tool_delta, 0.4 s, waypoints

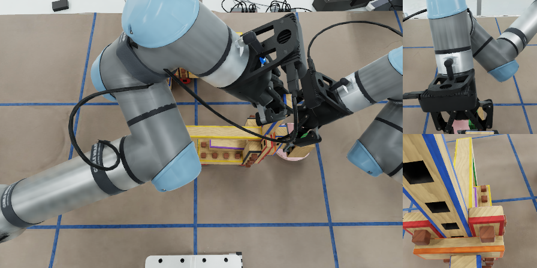R 207 631 248, -57 82 -10, 2 13 99, 64. L 158 438 226, 68 73 1, -1 2 -100, 32. Camera 805, 0 94 35, 100 0 0

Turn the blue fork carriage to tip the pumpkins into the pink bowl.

R495516506526500518499 L500500500500500500468
